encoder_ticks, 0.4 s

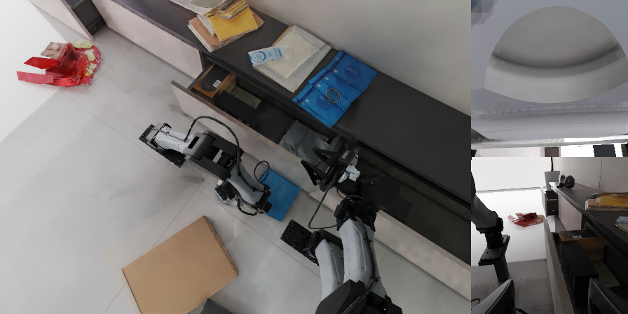R joints 6 54 14 38 -79 0, 181 -146 366, 10 100 -1, 99 -10 -4, 51. L joints -88 144 87 -70 -10 15, 43 60 59, 15 60 -78, -96 27 2, 97. Camera -103 -79 959, 26 18 -95, 57 -82 0
2117,2664,2209,2485,1154,2053,51,1052,3683,3037,1248,1929,2219,97

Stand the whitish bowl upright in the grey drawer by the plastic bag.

2119,2670,2215,2495,1152,2050,50,1038,3740,3105,1261,1949,2193,98
